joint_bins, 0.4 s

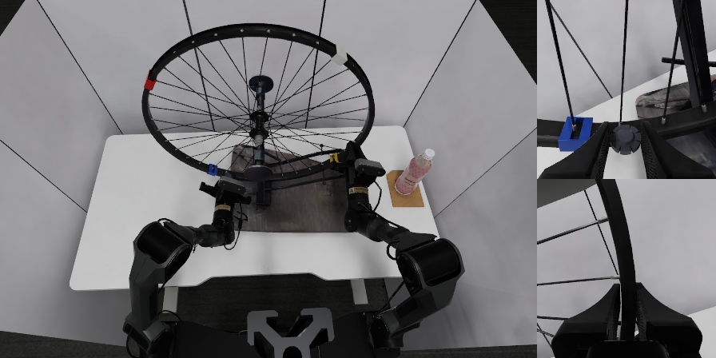R joints 18 97 -39 24 -63 3, 448 -250 284, 99 -6 12, -2 -95 -31, 13. L joints -38 115 -48 -42 -58 45, 446 122 139, 97 -4 -23, -14 -90 -42, 28. Camera -81 11 1035, 50 -2 -87, -4 -100 0

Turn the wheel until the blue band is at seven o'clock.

128 128 128 128 128 128 24 150 113 135 179 161 112 0
